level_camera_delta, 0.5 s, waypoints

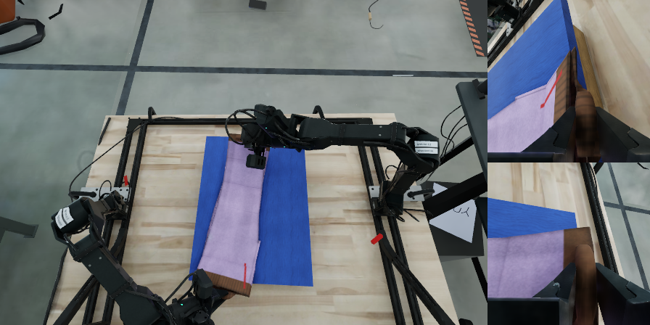R -12 714 435, -68 62 40, 16 -41 90, 12. L -70 791 -13, 80 51 31, -17 68 -71, 12. Camera 919, -2 90 44, 100 2 0

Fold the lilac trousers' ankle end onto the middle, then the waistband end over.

R480410410535501495488 L500499500500500500488
